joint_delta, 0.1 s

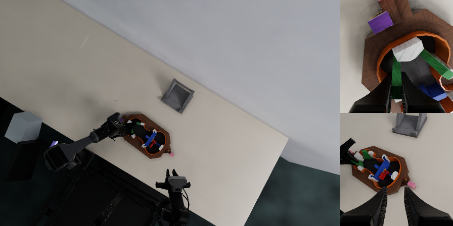R joints 6 54 -45 31 54 -26, 225 -184 245, 50 48 -72, 42 -86 -28, 24. L joints -26 100 -54 -15 42 -74, 279 130 64, 8 -20 -98, 85 -50 17, 11. Camera 399 -84 1314, 7 5 -100, 50 -86 -1

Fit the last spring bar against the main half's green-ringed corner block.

R500500500500500500501 L482516475545522459489
